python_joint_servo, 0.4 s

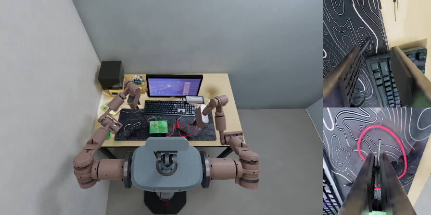R joints -57 81 82 -104 33 131 116, 405 -236 97, 0 22 -98, -100 2 0, 5. L joints -143 -93 136 -65 -35 100 -119, 574 222 103, 7 -8 -99, 96 -26 9, 32. Camera -154 14 1321, 50 1 -86, -1 -100 -1
right.servo_j([-0.998, 1.418, 1.428, -1.819, 0.569, 2.279, 2.027])
right.gripper.move(0.005)
left.servo_j([-2.503, -1.625, 2.368, -1.128, -0.619, 1.750, -2.079])
left.gripper.move(0.032)

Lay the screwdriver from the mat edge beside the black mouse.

right.servo_j([-1.116, 1.212, 1.523, -1.847, 0.708, 2.211, 1.908])
right.gripper.move(0.000)
left.servo_j([-2.566, -1.566, 2.355, -0.840, -0.602, 1.547, -1.840])
left.gripper.move(0.034)
